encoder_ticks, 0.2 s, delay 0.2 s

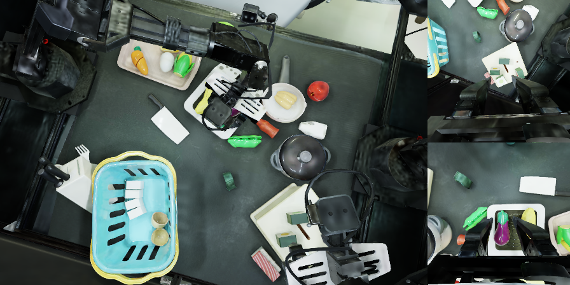R joints 9 39 -21 -23 88 127, 3 6 55, 43 -20 -88, -40 -92 1, 46. L joints 48 -2 3 -11 93 110, 225 223 228, -19 -10 -98, -46 89 0, 49. Camera 163 30 750, -13 -4 -99, -26 96 -1
2148,2489,1804,1789,3052,3494,46,2595,2021,2087,1922,3105,3298,49

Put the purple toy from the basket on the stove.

2148,2468,1778,1789,3095,3477,46,2595,2021,2087,1922,3105,3298,50
